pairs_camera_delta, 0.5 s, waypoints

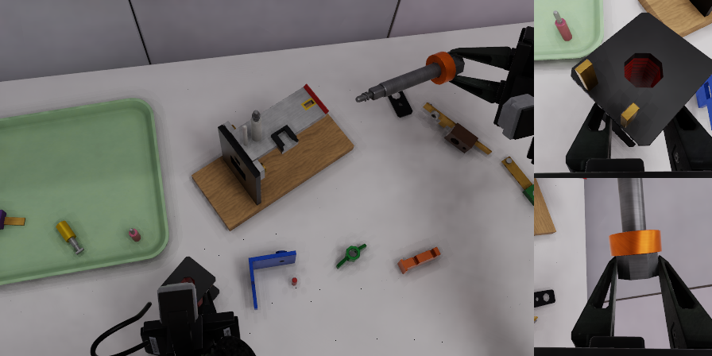R 240 -143 790, -91 -28 30, 4 -78 -62, 31. L -101 154 842, -10 -63 77, 99 -11 5, 32. Camera 912, 0 -36 -93

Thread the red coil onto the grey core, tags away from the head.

R: position x=+0 y=+0 z=+0 rotation rx=+0.2 ry=+0.1 rz=+0.1 grip=-31 | L: position x=-3 y=+4 z=+6 rotation rx=+0.1 ry=-0.1 rz=-0.1 grip=-32
